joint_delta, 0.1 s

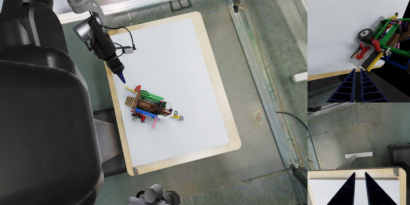R joints -13 -70 49 -138 -26 82 77, 201 -291 153, 18 -21 -96, -97 12 -21, 23. L joints -23 81 -93 -105 40 -18 7, 133 234 97, 25 -61 -75, 33 -67 66, 13. Camera 211 -50 995, 4 16 -99, 97 -24 0

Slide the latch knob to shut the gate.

R500500500500500500500499 L377456373601450392290499
